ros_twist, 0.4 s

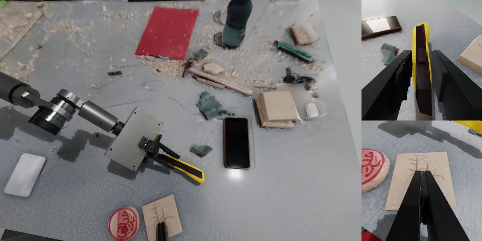R 395 -271 36, 29 71 -64, 93 -38 0, 0. L 522 -149 56, 32 -76 -57, -92 -39 1, 24. Camera 517 -254 561, 19 33 -92, 77 -63 -7

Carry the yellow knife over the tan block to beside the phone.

right_twist: {linear: {x: 0.000, y: 0.000, z: 0.000}, angular: {x: 0.00, y: 0.00, z: 0.00}}
right_gripper: {position: 0.000}
left_twist: {linear: {x: 0.023, y: -0.017, z: -0.011}, angular: {x: -0.01, y: 0.01, z: 0.27}}
left_gripper: {position: 0.000}
